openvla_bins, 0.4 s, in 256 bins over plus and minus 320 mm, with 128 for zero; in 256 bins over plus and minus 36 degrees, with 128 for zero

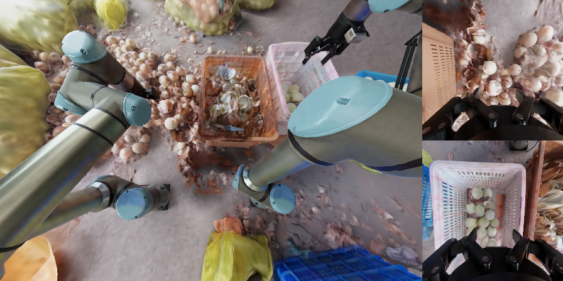R 478 -364 558, -2 34 94, -100 3 -3, 88. L -311 -192 592, 0 10 99, -99 12 -2, 88. Camera 768, 2 -33 -94

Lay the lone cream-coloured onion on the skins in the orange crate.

128 128 128 128 128 128 255 140 146 175 91 122 116 255
